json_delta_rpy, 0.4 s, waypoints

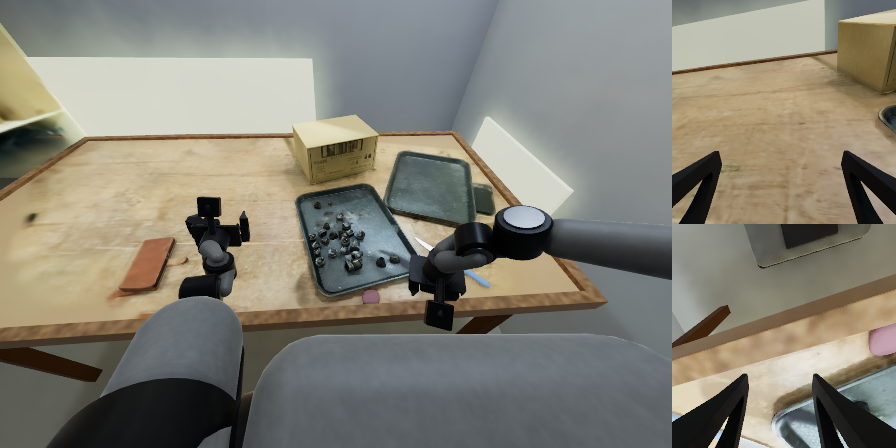R 302 -140 74, 0 -1 -100, 28 96 -1, 46. L 502 355 131, 98 15 -12, 13 -98 -15, 89. Base. Camera 64 62 550, 69 0 -72, 0 -100 0

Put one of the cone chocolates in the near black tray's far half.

{"right": {"position": {"x": -0.1, "y": 0.0, "z": 0.0}, "rotation": {"roll": 0.0, "pitch": 0.1, "yaw": 0.0}, "grip": 0.52}, "base": {"forward": 19.2, "left": 4.7, "turn_left": 0.0}}
